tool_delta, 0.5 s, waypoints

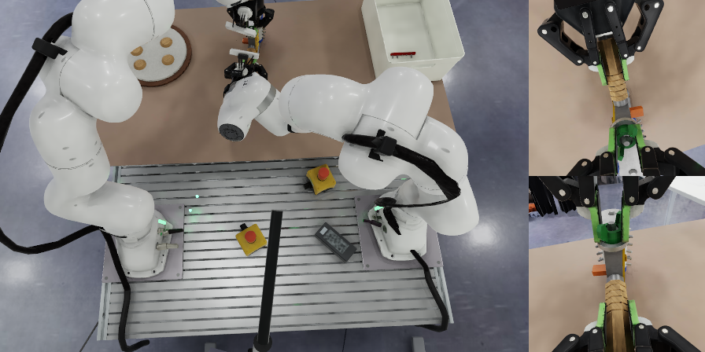R -55 1018 693, 11 41 91, 99 0 -12, 28. L -47 941 755, -1 100 3, -98 -2 18, 25. Camera 1083, -1 96 29, 100 1 0

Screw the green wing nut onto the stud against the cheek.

R500500500500500500472 L501502502500501499515
